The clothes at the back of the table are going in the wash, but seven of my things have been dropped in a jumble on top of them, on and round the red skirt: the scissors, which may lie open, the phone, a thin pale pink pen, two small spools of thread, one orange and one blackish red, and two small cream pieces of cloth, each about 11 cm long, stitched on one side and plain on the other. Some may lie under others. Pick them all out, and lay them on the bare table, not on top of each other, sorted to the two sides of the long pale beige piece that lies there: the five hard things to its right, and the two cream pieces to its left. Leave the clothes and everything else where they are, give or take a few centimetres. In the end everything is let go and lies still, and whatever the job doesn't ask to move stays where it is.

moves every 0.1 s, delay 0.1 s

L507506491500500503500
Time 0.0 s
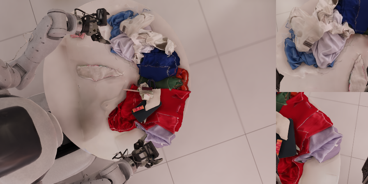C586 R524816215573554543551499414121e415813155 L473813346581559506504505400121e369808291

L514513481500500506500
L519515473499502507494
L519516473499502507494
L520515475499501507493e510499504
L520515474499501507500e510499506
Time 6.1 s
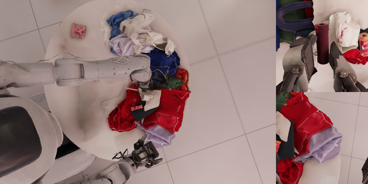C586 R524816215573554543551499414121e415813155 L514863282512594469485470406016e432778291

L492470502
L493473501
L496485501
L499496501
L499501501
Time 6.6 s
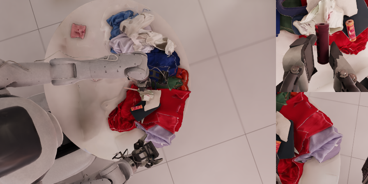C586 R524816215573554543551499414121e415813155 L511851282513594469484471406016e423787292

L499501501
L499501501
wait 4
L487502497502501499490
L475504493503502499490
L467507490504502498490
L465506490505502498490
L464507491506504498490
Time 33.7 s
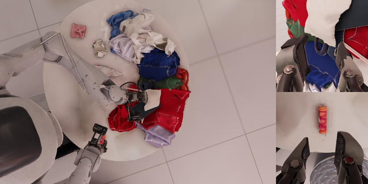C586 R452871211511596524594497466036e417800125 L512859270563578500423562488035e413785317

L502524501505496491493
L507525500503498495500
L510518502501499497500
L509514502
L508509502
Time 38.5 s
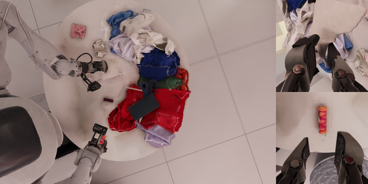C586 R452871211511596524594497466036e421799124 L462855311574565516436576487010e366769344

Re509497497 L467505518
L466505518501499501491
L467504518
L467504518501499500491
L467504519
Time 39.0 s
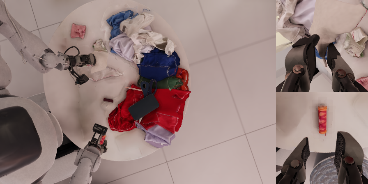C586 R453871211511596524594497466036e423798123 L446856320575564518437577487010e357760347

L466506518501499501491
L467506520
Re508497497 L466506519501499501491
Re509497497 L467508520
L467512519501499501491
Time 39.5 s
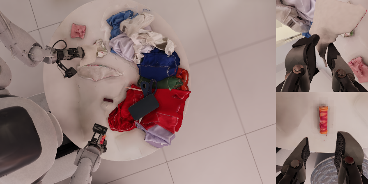C586 R452871211511596524594498466036e424798123 L431857329575563520438577486010e352752347

L469517518501498500491
L471521516
L477528511
L483533509501499501491
L487535505
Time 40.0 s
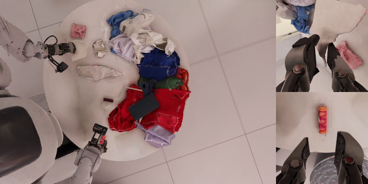C586 R452871211511596524594497466036e425798122 L419867337575562522439578486010e351755346

Re508497498 L489536504e497530488
Re509497498 L492533503e496528487
L494530502
L498521500
L500514500
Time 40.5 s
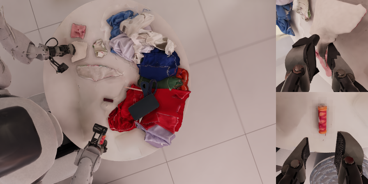C586 R453871211511596524594497466036e427797122 L415882338574563523439578486010e351767342

L500506501500499499520
L500502500500499499520
R510498509500503500506 L499501500500500500516
R521495517500506499506e512511517
R528493524501508499510e515513523 L490493498e490493500
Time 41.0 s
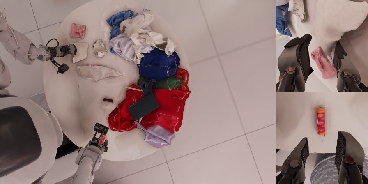C586 R455871213512597523593497463039e428798124 L415885338575562523440578485029e351769341

R529493525501508499507 L481486495e486486502
R529494525501508499510 L486479495498499503500
R529494525502508499507 L499474496496498505500
R530493524502508498510 L513469497493496508500
R529493524501509499507e520505525 L518468495491495511500
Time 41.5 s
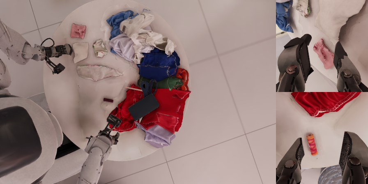C586 R469868224517596522587496451054e435804137 L411876336570568522435573481029e348760343

R529493524501509499510e522503525 L524471493490494510500
R529493524501507498507 L525479492490493511500
R528493524501507499511 L526485491491493511500
R527493524501508499508 L527487493492493511500
R529493524502509499510 L526490493492493511500
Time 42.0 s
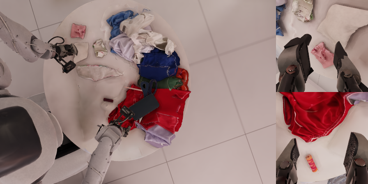C586 R483866236522595520578495438069e443807149 L419868332548586516423551461029e350749347

R528493525502508499507e521496525 L527490493492493510500
R529493524501508499510e523493524 L527493491492492511500
R530492524501507498507 L528494491493492511500
R528493525502508498510 L529495492493492511500
R527493524502508499507 L527495493493492512500
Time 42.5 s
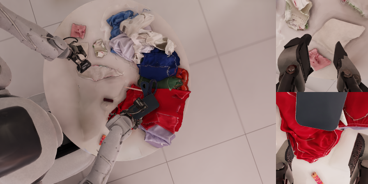C586 R497863247526595519568496427083e451805162 L429866328524597508421524444029e355754347

R517495515501505500500e513493515 L519496497496495506500
R516494514501504499507e514492512 L518496497498495505500e512519496
R518496513501504498506 L513499496497494509500e515522494
R517495514501505499500 L518498493496495507500
R509497510501503500500 L512498498498497503500
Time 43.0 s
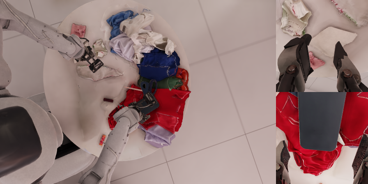C586 R507861255530594518561496421093e456802171 L436865325507600502424507435029e363765346

R508497509501502500507 L509499498499498502500
R509498508501502500507e509493506 L505500498499498504500
R509497508501502500500e510492506 L507499497499498503500
R509497505500502499500 L507499499499498502500
R506498505 L505499499
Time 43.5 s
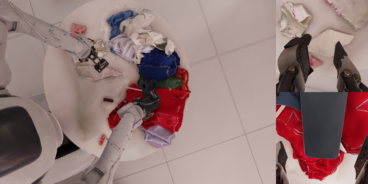C586 R512860258530594518557497418100e459800175 L439864324501600500427501432029e368769344

R505498506500502499500 L505499499499498502500
R506498506 L505499498499498502500
R505498506501501500500 L506499499499499502500
R503498504e506495501 L503499500
R501499502e505496499 L503499500
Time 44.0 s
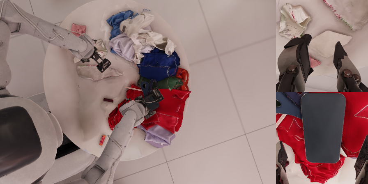C586 R514859261531593518555498417100e460798178 L441864323497600499428497430029e371771344

R502500499
hold
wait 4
R495509496497501504500
R489517493494501508500
R484524492491501511500
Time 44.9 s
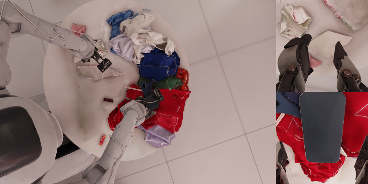C586 R513862260528595515554497416100e462797179 L441864323497600499428497430029e371771344

R482526492490501512500
R484527493492501510500
R487526495494500508500
R493521498496500505500e502494513
R498515501e502495509
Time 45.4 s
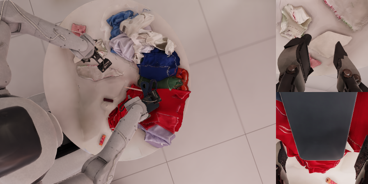C586 R506875255512599501554495416100e461795187 L441864323497600499428497430029e371771344

R501509501
R499506502
R498503502501499500460
R498501502501500500460
R498500501500500500460
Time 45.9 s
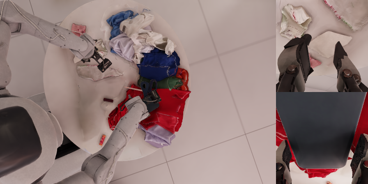C586 R507879255512599501554494416084e462794189 L441864323497600499428497430029e371771344

R499500501500500500460
R499500501500500500460
R499500501500500500460
R499491501
R499483500
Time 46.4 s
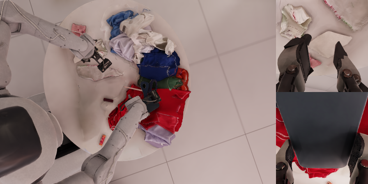C586 R506878255511599500553494416080e462794188 L441864323497600499428497430029e371771344

R500471496
R500464491500499500460
R502465489501499499460e518491474
R503469488501500498460e519488475
R504482490499499498460
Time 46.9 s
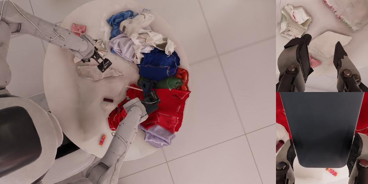C586 R504865252510599501554495416077e466793181 L441864323497600499428497430029e371771344

R503493497
hold
hold
hold
hold
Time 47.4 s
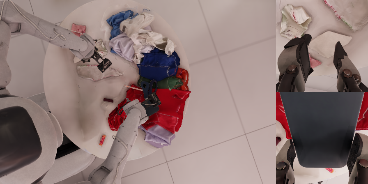C586 R505862250511599500554494416077e469791177 L441864323497600499428497430029e371771344

hold
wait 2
R495500488501502500490
R490500477501503500490
R487503467500504500490
R487502466500504500490e501499461
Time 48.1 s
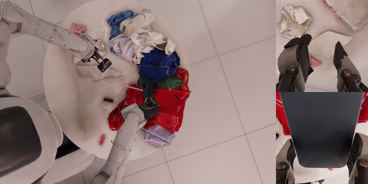C586 R502861245512599501552495415077e468792170 L441864323497600499428497430029e371771344

R486502465501504500490e501496460
R488502464500504499490
R486504464500504500460
R484506465500504501460
R484507466500504500467
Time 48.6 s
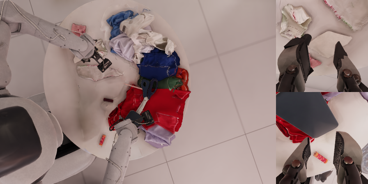C586 R495862229512599502546496411025e467792153 L441864323497600499428497430029e371771344

R500500500500500500483
R500500500500500500500
hold
R498503493
R500501498
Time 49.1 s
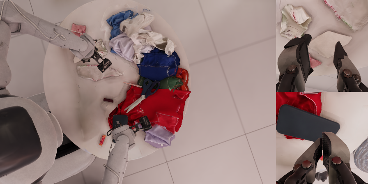C586 R493862225512599502544497411000e464792147 L441864323497600499428497430029e371771344

hold
hold
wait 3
R498503500502494500514
R495505500505488500510
R491507498507485500519
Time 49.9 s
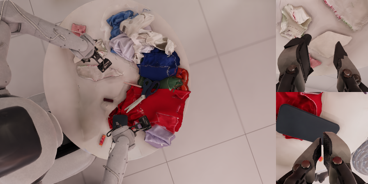C586 R493863225512599505550498413006e464792145 L441864323497600499428497430029e371771344

R490508497507484500512
R489509497507483499520e496493480
R490508497507483498514e497491480
R490508495506483498521
R489508496507483498514
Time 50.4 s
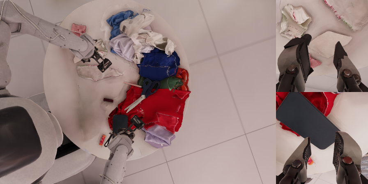C586 R488866225510597522574508433034e460791136 L441864323497600499428497430029e371771344

R488509497507483497521
R489509496507484497514
R489509496507484496521
R489509495507484495514
R488509496507484495521
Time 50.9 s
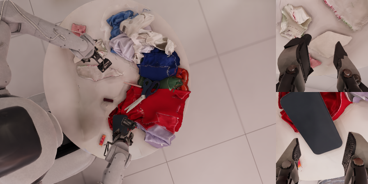C586 R483869224508592539591509460065e457788128 L441864323497600499428497430029e371771344

R489509496507485495514
R493507496503491497508
R494507495502493497514
R494505499505491496513
R492507496505490496508
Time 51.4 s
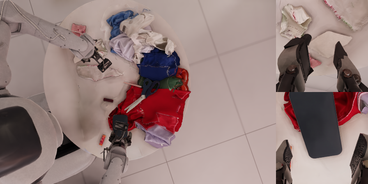C586 R480872224506586550598504481090e455785124 L441864323497600499428497430029e371771344

R493508496504490496512
R492508496504490496511
R493506497504492496507
R496505497501496498500
R498503498
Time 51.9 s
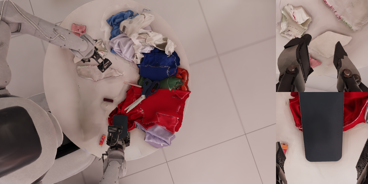C586 R477874223504581558600497497104e454784122 L441864323497600499428497430029e371771344

R499501499
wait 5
R500505501504500499500
R500510501508500497500
R498518498511500496500
R497521498513500495500
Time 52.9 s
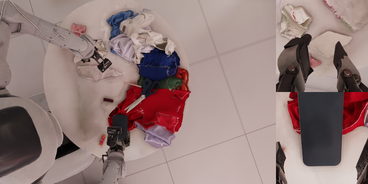C586 R477877224507576565600493498104e453785121 L441864323497600499428497430029e371771344

R497523498513501495500
R497523499513501496500
R498523501509500498500
R499523503504500499500
R499517506
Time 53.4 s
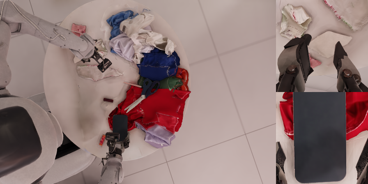C586 R477887224512560579599486495104e449790124 L441864323497600499428497430029e371771344

R499512506
R499507504
R500504503
R500502502501500500460
R501501501501500500460
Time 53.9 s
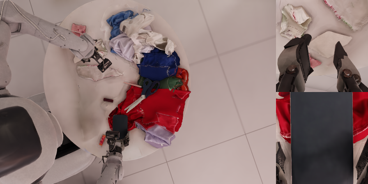C586 R477892226512559580599486495099e448793128 L441864323497600499428497430029e371771344

R500500501500500500460
R500500500500500499460
R500500500500500499460
R500500500500500500460
R500489500
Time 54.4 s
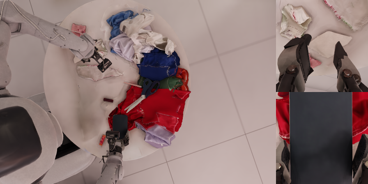C586 R477892226512559580599486495091e448793127 L441864323497600499428497430029e371771344

R500479500
R501469501
R502466500
R502477500
R502491500e496498495
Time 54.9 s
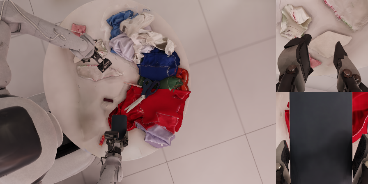C586 R476881226512559580599487496091e449788122 L441864323497600499428497430029e371771344

R502498500e496502499
R501498502
R501498502
R501498502
R501498502
R501498502
hold
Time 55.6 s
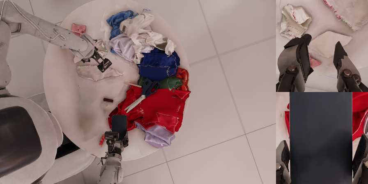C586 R477880226512559580599486495091e448788121 L441864323497600499428497430029e371771344

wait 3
R501500497498505502490
R501500495496509503490
R500500492494512504490
R501500490493514505490
R501499491494515505490
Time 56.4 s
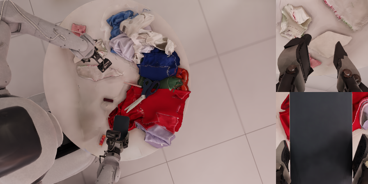C586 R478880224521565573598489482091e447787120 L441864323497600499428497430029e371771344

R501499491494516505490
R500500490494516505490
R500500491495516504490
R500500491496516503490 Le502495503
R499500492497516502490 Le502494503
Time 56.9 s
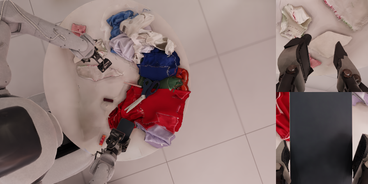C586 R481879220536573558589493454091e444788119 L441864323497600498428497430029e371771344

R500501492497517502490 L500500502
R499501492497517502490
R499501492498517501490
R499502492499517500490e483513506
R499503491499518499490e480514507
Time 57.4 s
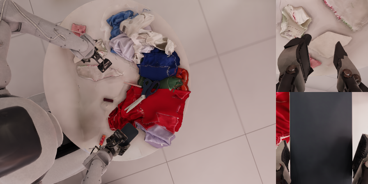C586 R483879215551576540570490429091e439792120 L441864323497600499428497430029e372770344

R499504491500518499490
R499506491501517499490
R501508488501517498490
R501517485500514498490e469515512
R501526484501512498490e465516514
